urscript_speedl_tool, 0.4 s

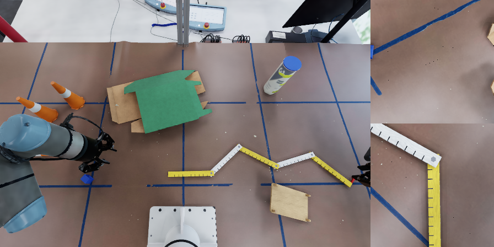R 683 695 58, 4 100 0, 70 -3 72, 47. L -274 645 115, 20 98 2, 44 -11 89, 47. Camera 796, 1 94 35, 100 -1 0

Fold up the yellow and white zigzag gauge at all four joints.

speedl(in_tool([0.001, -0.003, 0.050, 0.00, 0.00, 0.00]), a=5) # right
rq_move(121) # right
speedl(in_tool([-0.255, 0.017, 0.112, -0.01, -0.09, -0.55]), a=5) # left
rq_move(120) # left
